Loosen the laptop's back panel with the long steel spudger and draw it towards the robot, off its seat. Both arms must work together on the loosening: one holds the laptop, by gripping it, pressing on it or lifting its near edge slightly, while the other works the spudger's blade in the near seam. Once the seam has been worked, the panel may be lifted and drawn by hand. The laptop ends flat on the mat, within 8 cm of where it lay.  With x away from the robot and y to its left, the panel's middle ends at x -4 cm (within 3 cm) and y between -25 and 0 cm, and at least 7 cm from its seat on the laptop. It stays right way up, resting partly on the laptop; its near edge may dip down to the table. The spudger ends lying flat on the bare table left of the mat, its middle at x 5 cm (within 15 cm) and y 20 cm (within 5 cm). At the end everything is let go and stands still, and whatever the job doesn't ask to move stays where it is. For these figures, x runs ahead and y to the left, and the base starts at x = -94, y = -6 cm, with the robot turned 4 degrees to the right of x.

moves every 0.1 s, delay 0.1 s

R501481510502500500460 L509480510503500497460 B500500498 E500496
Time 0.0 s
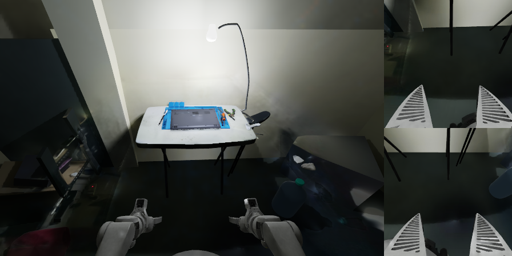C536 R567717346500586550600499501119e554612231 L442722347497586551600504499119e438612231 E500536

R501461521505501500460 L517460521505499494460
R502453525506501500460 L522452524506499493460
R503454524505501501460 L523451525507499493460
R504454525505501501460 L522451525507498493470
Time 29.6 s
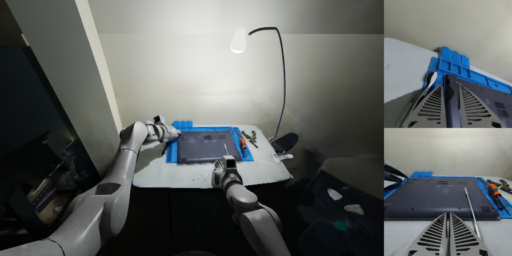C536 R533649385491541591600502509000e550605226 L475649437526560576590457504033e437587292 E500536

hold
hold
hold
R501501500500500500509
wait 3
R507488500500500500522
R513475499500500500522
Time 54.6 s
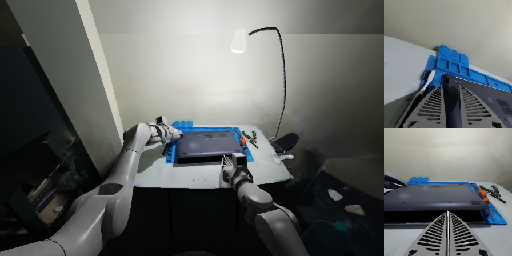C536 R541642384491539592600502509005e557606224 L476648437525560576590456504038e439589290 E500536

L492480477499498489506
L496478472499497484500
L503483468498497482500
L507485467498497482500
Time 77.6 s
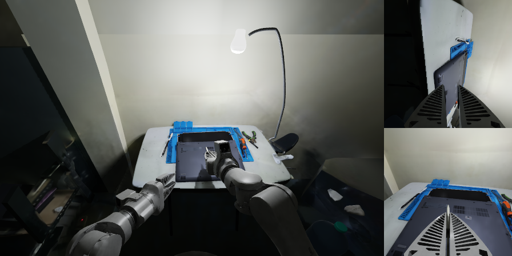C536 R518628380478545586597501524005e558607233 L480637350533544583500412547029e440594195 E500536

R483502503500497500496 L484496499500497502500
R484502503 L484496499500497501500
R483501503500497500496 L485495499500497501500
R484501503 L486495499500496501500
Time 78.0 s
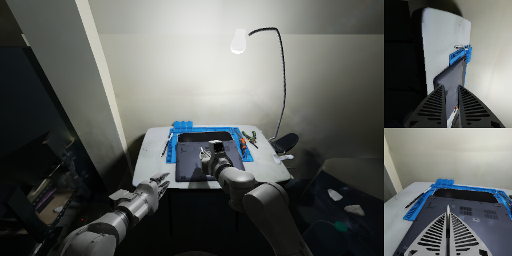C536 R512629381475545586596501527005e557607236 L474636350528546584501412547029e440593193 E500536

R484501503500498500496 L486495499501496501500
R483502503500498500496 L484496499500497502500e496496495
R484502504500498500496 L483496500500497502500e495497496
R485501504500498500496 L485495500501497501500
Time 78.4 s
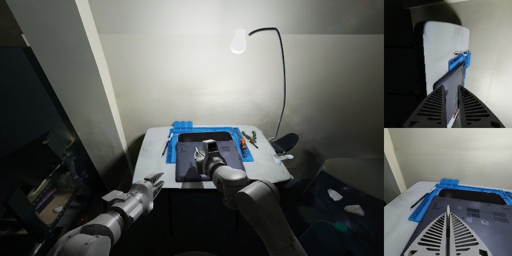C536 R506630383473546585595502530005e556607239 L468635349524546585501412548029e440591191 E500536

R485501504500497500496 L486495499501497501500
R484501504 L486495499500497501500
R483501503500498500496 L485495499500496501500
R483501503500498500496 L485495499500496501500
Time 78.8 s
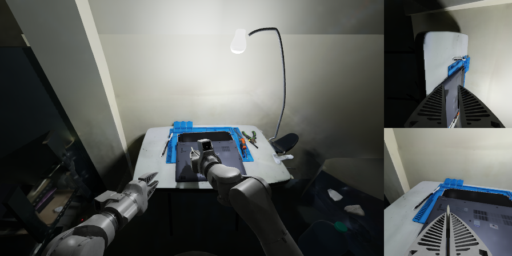C536 R500631384470546584595502532005e554607241 L463634349520547586500412548029e440590190 E500536

R484501504500498499496 L484495499500496502500
R484501504500497499496 L484496500500497502500
R485501503 L484496500501497502500e495497497
R484502502500498500496 L485495499501497501500
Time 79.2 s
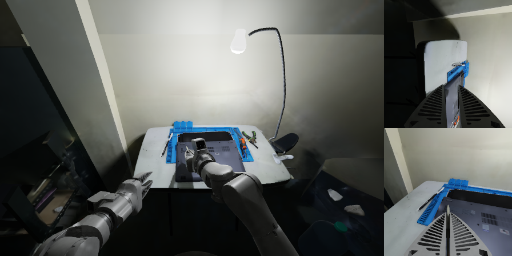C536 R495632386468547583594501535005e552607244 L457633348515547587501412548029e440589189 E500536

R483502503500497500496 L485495499500497501500
R484501504 L485495499500497501500
R483501503500498500496 L486494499501497501500
R483501503500497500496 L486495499501496501500
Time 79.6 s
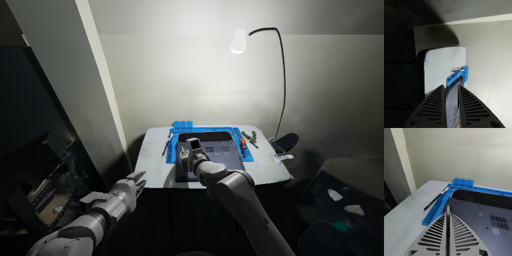C536 R489633387466547581593502538005e551606247 L451632348511548587501412548029e439588188 E500536

R484501504 L485495500500496501500
R483501503500498500496 L484495500500497502500
R483501503500497500496 L484494500501497502500
R484501503 L485494500501496501500
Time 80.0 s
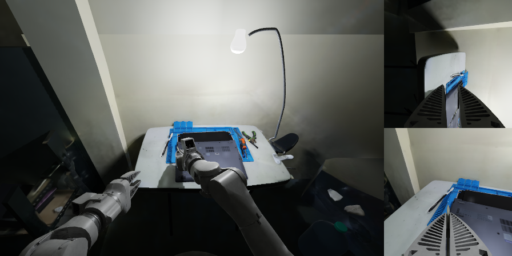C536 R484634389464547580592501540005e549606250 L446631347506548588501412548029e439588187 E500536

R489500502 L490496500
R488500501500498500496 L489496499500498501500e494498498
R486501502 L485496499500497502500e493497498
R483501503500497500496 L485495499500497502500
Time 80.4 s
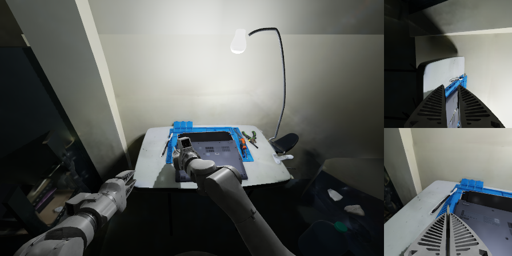C536 R479635390462548579591501542005e547605252 L441630347502548588500412548029e439587186 E500536

R483500503500497500496 L485495499500497502500
R483500503 L485495499501497502500
R481501502500497500496 L485496499501497502500
R483501503501497500496 L484496499500497502500
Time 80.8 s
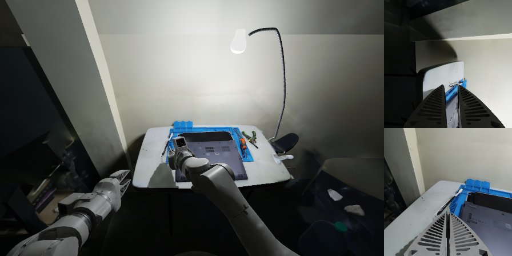C536 R473636391460548578589502545005e545604255 L436629347498548588500412548029e438587186 E500536

R483501503 L484495499500496502500
R483501502500497500496 L484494499501496501500
R483500502500497500496 L485494499501497501500
R483501503 L485494500501497501500
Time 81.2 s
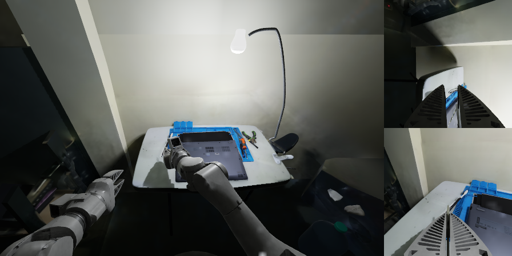C536 R468637393458548577588501547005e543603258 L429628346493548587501412548029e438587186 E500536

R481501502500497500496 L486494500500497501500
R482501503500497500496 L486495499500497501500
R483500503500497500496 L485493500501497501500
R482501502 L485494500501496501500
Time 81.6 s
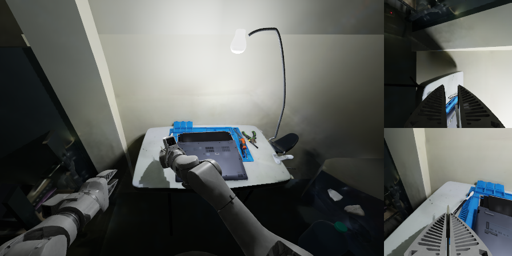C536 R462638394456548576587502550005e541601261 L423627345489548587501413549029e438586186 E500536

R482500502500497500496 L486494500501496501500
R484501502 L485494499501497502500e495499500
R486501502 L483494499500497502500e494499500
R485502501500498500496 L484494499500497502500
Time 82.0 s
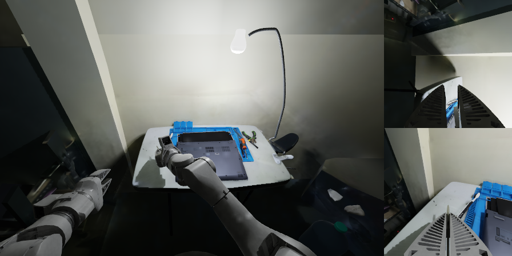C536 R457639395454548575586502552005e539600264 L417626345484548586500413549029e438586186 E500536

R486502502 L486494500501497502500
R486501502500497500496 L485494500501496502500
R486501501 L483494500501496502500
R487502502 L483494500501497501500
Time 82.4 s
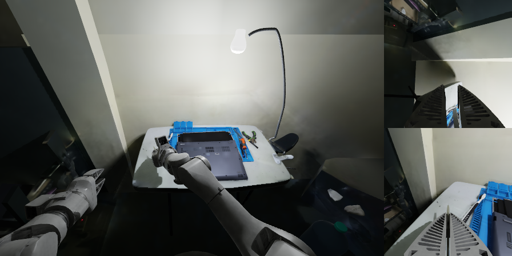C536 R453640397453549573585502553005e537598266 L412624345479547586500413549029e437587186 E500536

R487502500501498500496 L486495499500497501500
R487503501e501497508 L494497500
R487505502e500496509 L498496501
R491506505 L499497501e495498499
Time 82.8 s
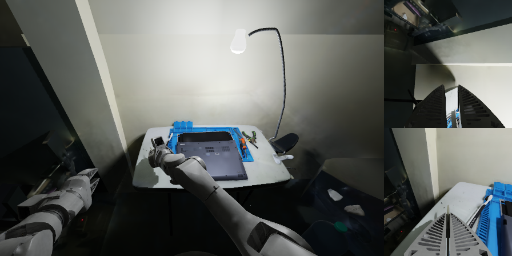C536 R448642397451548573584502555005e536597268 L408624344477548585500413549029e437587186 E500536

R490505503500499500496 L499497501e495498499
R491503500 L500498500
R491504499 L501498500
R491506499 L501498501
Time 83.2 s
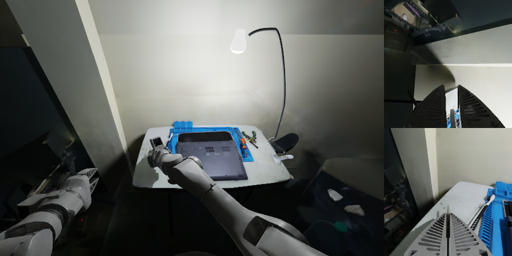C536 R446645399452548573584502554005e535596270 L408624344476548585500413549029e436587186 E500536

R491505499 L501497501
R492504500e502498507 L501497501
R492503500e503498508 L501498501
R498503503 L501498501
